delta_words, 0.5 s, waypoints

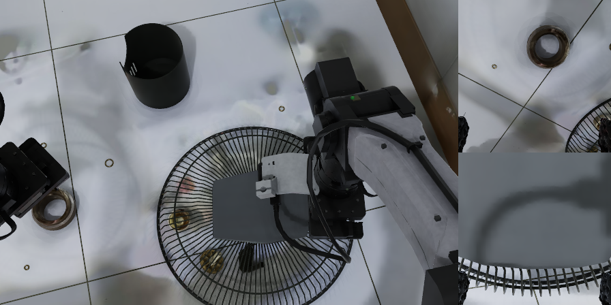R 133 729 225, -1 100 -3, 0 3 100, 94. L -252 637 185, -2 100 8, 69 -4 72, 93. Camera 787, 0 93 38, 100 0 0

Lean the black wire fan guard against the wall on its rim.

R left 26 up 4 near 9 tipaway 1 L open 1
